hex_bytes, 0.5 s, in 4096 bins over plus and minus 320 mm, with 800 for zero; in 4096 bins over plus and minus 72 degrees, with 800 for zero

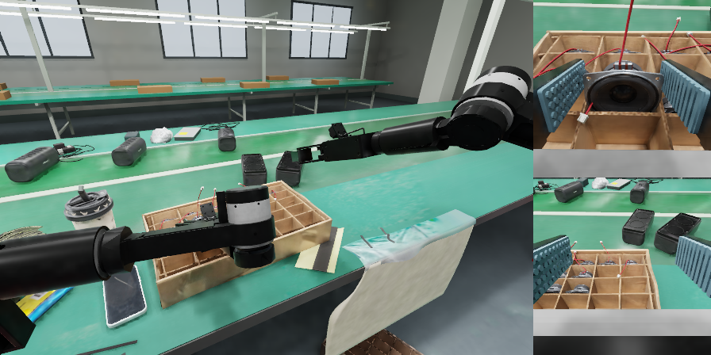R 104 216 587, -44 40 81, 88 1 48, 82. L -172 388 549, -45 40 80, 87 0 49, 62. Base. Camera 495, 0 43 90, 100 -1 0

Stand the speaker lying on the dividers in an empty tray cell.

80080080080080080000F7B47FD826800800800153800800800
